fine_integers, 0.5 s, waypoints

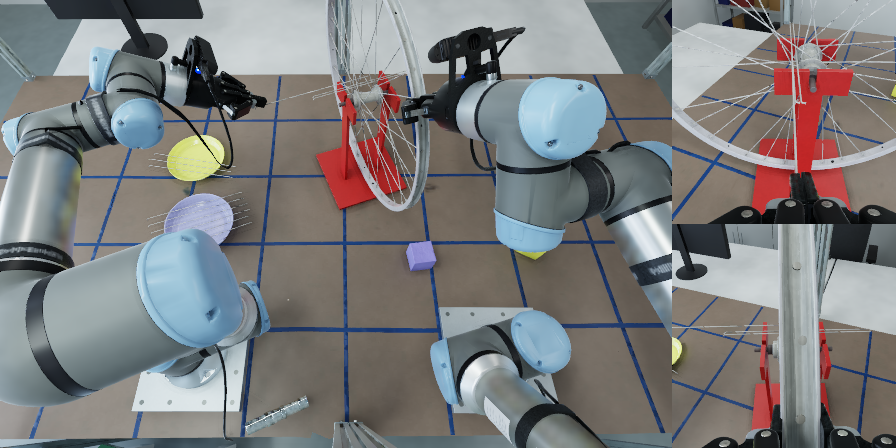R 358 -116 491, 72 26 -64, 35 -94 0, 24. L 496 199 361, 31 -78 -54, -93 -36 -1, 4. Camera -114 24 942, 46 0 -89, 0 -100 0
35794,-11565,49124,-26784,-4818,-12503,2428,49649,19940,36060,19557,-13399,10674,371

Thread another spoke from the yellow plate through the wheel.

35774,-11551,49104,-26782,-4831,-12493,18,51039,16148,36026,19529,-13402,10646,12
